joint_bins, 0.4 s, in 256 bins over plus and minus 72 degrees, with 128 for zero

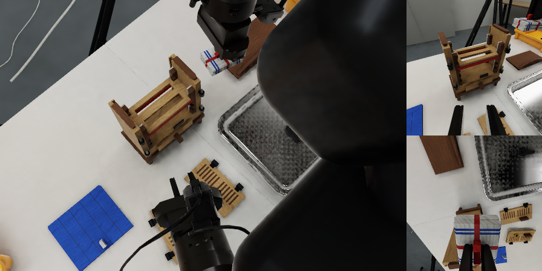R joints -75 -57 40 -106 -78 96 77, 363 -150 259, -2 10 -99, -96 26 4, 8. L joints -35 62 -87 -139 -58 70 -1, 240 79 208, 87 -45 -19, -46 -89 1, 24. Camera 106 162 884, 24 -24 -94, -71 -71 0

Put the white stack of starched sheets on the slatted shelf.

99 160 149 162 132 126 120 0 128 128 128 128 128 128 128 145
